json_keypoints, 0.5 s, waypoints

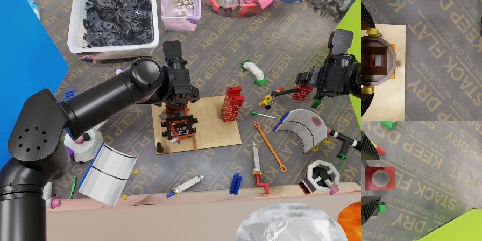R 637 -423 116, 46 -13 -88, -26 -97 0, 55. L 576 17 94, 25 4 -97, 13 -99 0, 89. Camera 146 3 873, 42 0 -91, 0 -100 0
{"right": {"points": [581.3, -408.4, 220.8, 646.8, -387.4, 115.6, 627.3, -459.6, 115.6]}, "left": {"points": [546.3, 12.3, 210.5, 583.2, -37.3, 94.2, 569.2, 70.5, 94.6]}}

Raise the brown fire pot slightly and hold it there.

{"right": {"points": [581.3, -408.6, 220.5, 646.9, -387.2, 115.3, 627.2, -460.1, 115.4]}, "left": {"points": [562.1, 15.0, 211.3, 596.7, -14.6, 95.1, 587.9, 52.9, 95.3]}}
